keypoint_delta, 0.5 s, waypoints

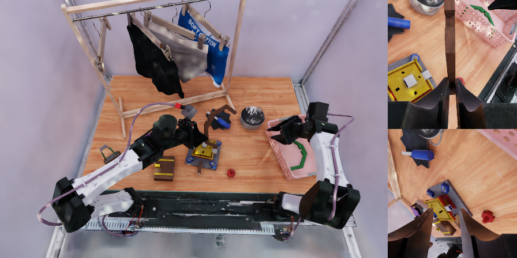R 329 781 446, -30 79 53, 43 61 -67, 31. L 35 712 392, 81 31 50, 59 -44 -68, 8. Camera 956, -1 86 51, 100 1 0

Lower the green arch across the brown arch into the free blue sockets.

R551521492520541459538516468 L430491483482553486491539479
